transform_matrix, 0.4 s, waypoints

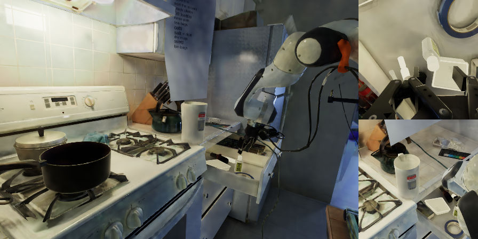R 520 -411 139, 26 -11 -96, 33 95 -2, 59. Camera 275 661 514, 52 -83 -21, -84 -55 7
matrix: -0.907 0.326 0.265 0.520 0.307 0.945 -0.111 -0.411 -0.286 -0.020 -0.958 0.139; gripper: 0.059

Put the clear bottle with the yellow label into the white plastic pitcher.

matrix: -0.902 0.331 0.276 0.538 0.317 0.944 -0.096 -0.414 -0.292 0.001 -0.956 0.090; gripper: 0.060
